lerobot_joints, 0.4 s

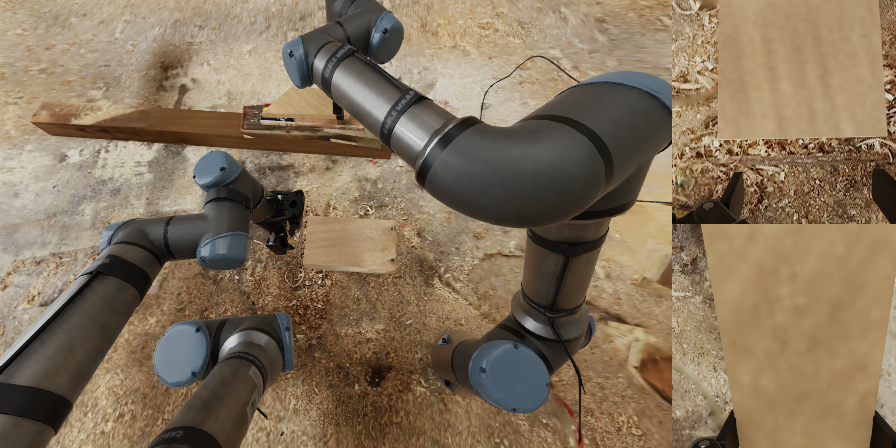R joints -53 -126 -64 -79 90 -44, 670 32 182, 0 0 -100, 99 -16 0, 83. L joints -81 -69 -143 -61 75 100, 295 148 106, -1 -26 -97, -100 2 1, 87. Camera 69 2 769, 36 4 -93, 6 -100 -2
{"right_j1.pos": -52.8, "right_j2.pos": -126.4, "right_j3.pos": -64.1, "right_j4.pos": -79.5, "right_j5.pos": 89.9, "right_j6.pos": -44.0, "right_grip.pos": 95, "left_j1.pos": -81.0, "left_j2.pos": -68.7, "left_j3.pos": -142.9, "left_j4.pos": -61.3, "left_j5.pos": 75.4, "left_j6.pos": 99.9, "left_grip.pos": 99}

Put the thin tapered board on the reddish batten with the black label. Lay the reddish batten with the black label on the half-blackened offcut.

{"right_j1.pos": -52.9, "right_j2.pos": -126.9, "right_j3.pos": -65.6, "right_j4.pos": -77.6, "right_j5.pos": 89.9, "right_j6.pos": -44.0, "right_grip.pos": 49, "left_j1.pos": -81.0, "left_j2.pos": -68.7, "left_j3.pos": -142.8, "left_j4.pos": -61.3, "left_j5.pos": 75.4, "left_j6.pos": 99.9, "left_grip.pos": 100}
